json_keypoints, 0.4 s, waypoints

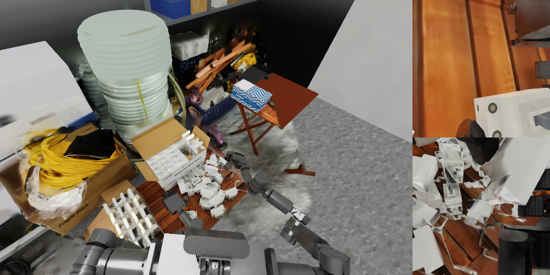R 602 -87 205, -12 65 -75, -88 29 39, 41, tips -59 -67 136, -74 -125 141, -41 -125 130, -6 -90 64. L 382 243 27, 2 -2 -100, 36 93 -1, 78, tips -58 71 137, -80 167 130, -51 179 130, -11 105 33. Camera -44 32 1254, 64 2 -77, 7 -100 3
{"right": {"points": [615.8, -164.4, 295.0, 628.5, -95.4, 192.9, 575.0, -77.8, 216.5], "thumb": [-58.8, -67.0, 135.9], "index": [-74.1, -124.6, 140.7], "middle": [-41.4, -124.9, 129.7], "ring": [-5.7, -90.0, 63.5]}, "left": {"points": [378.7, 245.8, 147.3, 399.2, 288.9, 26.8, 363.9, 197.7, 27.9], "thumb": [-57.6, 71.3, 136.6], "index": [-80.2, 167.4, 130.3], "middle": [-50.6, 178.7, 130.0], "ring": [-10.8, 104.9, 33.2]}}

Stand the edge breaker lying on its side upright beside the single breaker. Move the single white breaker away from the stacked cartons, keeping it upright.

{"right": {"points": [563.9, -58.8, 299.7, 550.1, 36.1, 224.5, 516.9, 42.5, 250.9], "thumb": [-58.9, -67.2, 135.8], "index": [-74.0, -124.3, 140.5], "middle": [-41.2, -124.4, 129.5], "ring": [-5.7, -90.1, 63.9]}, "left": {"points": [361.8, 236.4, 182.8, 394.5, 309.5, 71.8, 347.5, 187.7, 55.7], "thumb": [-59.5, 56.5, 143.7], "index": [-85.0, 176.1, 129.7], "middle": [-64.9, 204.9, 125.4]}}
